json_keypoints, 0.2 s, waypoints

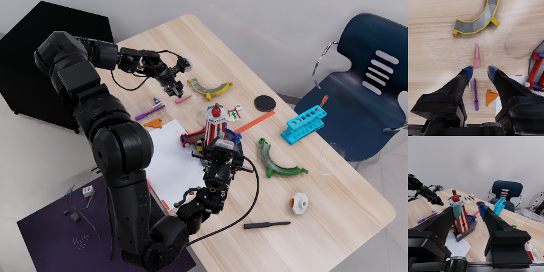R 294 -139 259, 78 63 0, 63 -78 -3, 34. L 346 226 74, 42 0 -91, -8 -100 -3, 29. Camera -98 -572 1094, 33 47 -82, 83 -56 1
{"right": {"points": [200.9, -214.7, 259.0, 277.0, -118.0, 260.0, 311.2, -160.2, 258.6]}, "left": {"points": [295.6, 226.5, 182.4, 344.3, 201.3, 72.8, 348.2, 250.5, 74.3]}}

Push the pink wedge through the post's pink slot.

{"right": {"points": [200.8, -214.6, 259.0, 276.7, -117.7, 259.8, 311.3, -160.3, 258.4]}, "left": {"points": [301.8, 230.0, 173.8, 352.1, 206.8, 64.7, 354.1, 255.2, 66.1]}}
